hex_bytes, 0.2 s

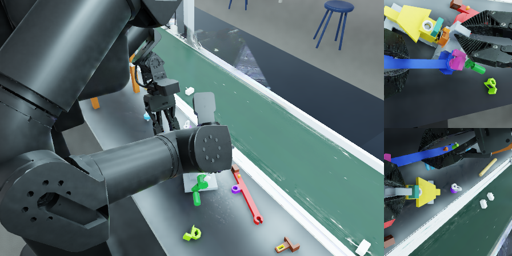R 22 585 573, -8 72 69, 99 0 11, 12. L -67 617 629, 21 91 -36, -87 0 -49, 16. Camera 717, 0 66 75, 100 0 0

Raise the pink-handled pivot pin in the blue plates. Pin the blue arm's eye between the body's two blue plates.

7D88067DE73D7FD8B9FFF800800800800800800FFF
